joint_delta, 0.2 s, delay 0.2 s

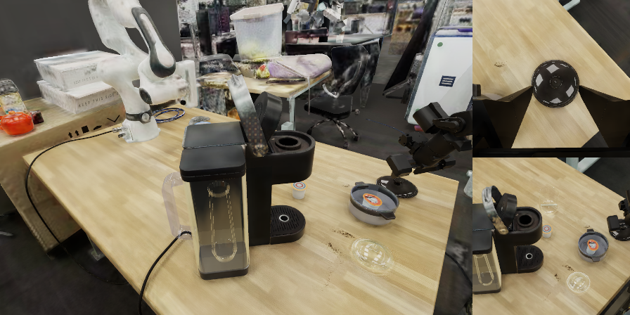R joints -26 127 86 -21 0 0, 460 -226 68, 42 -20 -89, -44 -90 0, 76. Camera 255 582 536, 69 -51 -50, -62 -79 -5

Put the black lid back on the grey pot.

R498509510495500500499
